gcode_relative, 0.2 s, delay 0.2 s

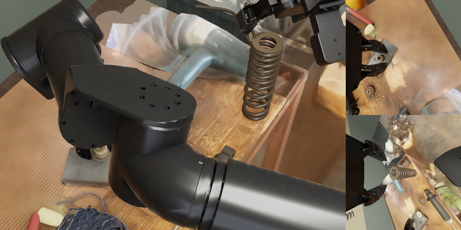R 346 -148 239, 40 -31 -86, 61 79 0, 87. L 533 134 45, 8 -4 -100, -50 -87 0, 34. Camera 83 561 885, 35 -53 -78, -84 -55 0

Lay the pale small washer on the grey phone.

T1 G91 G1 X0.0 Y0.0 Z0.0 A0.0 B0.0 C0.0 S88.0
T2 G91 G1 X0.0 Y-0.3 Z-4.4 A0.0 B0.0 C0.0 S23.7
